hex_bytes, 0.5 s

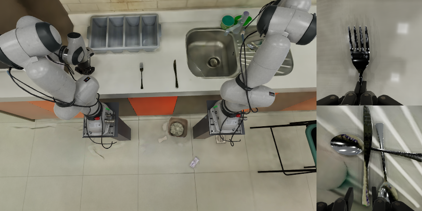R 748 1165 787, 0 100 0, -74 0 -67, 31. L -518 1219 551, -13 96 -27, 99 14 4, 5. Camera 1241, -1 96 26, 100 1 0

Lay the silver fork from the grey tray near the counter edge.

8398089D17FE7FD801A6A7D37F17597F67FD803C1A
